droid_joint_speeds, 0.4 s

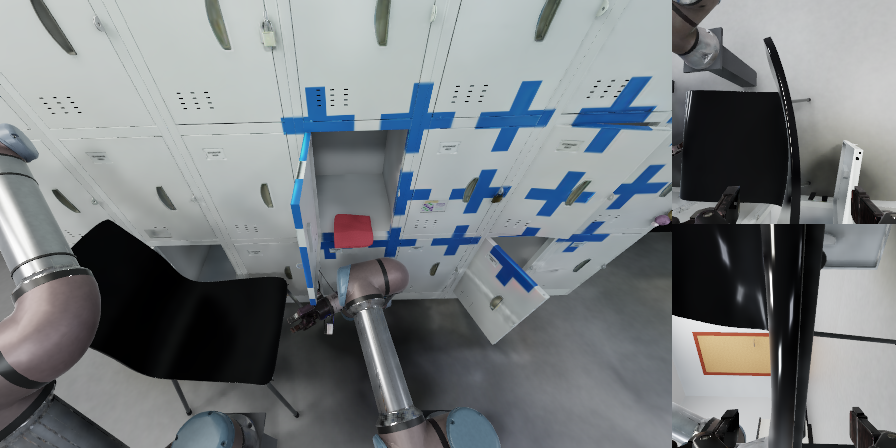R joints 103 -11 86 -251 16 -95, 349 180 -16, -50 87 3, 0 3 -100, 87. L joints 130 -67 44 -53 -97 44, 367 736 441, -10 -26 -96, 3 96 -26, 87. Camera -51 -15 982, 68 1 -73, -1 -100 -2

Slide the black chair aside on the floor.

[0.08, 0.01, -0.06, 0.08, -0.07, -0.03, 0.00, -0.01, -0.08, 0.22, -0.15, 0.00, -0.01, 0.00]
